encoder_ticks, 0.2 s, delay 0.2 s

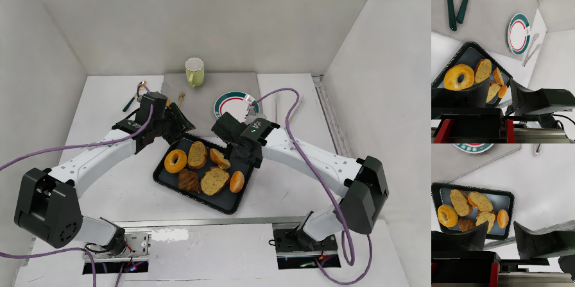R joints 49 88 74 -61 28 65, 244 -109 155, 49 -15 -86, -33 -94 -2, 63. L joints -28 85 61 -18 4 -57, 349 81 169, 63 -39 -67, 22 -74 64, 48. Camera -107 1 856, 50 -3 -87, -3 -100 1
2603,3053,2891,1351,2366,2782,63,1726,3010,2740,1849,2098,1404,48

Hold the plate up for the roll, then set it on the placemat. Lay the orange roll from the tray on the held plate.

2621,3070,2908,1291,2287,2824,56,1739,3170,2758,2020,2197,1246,38
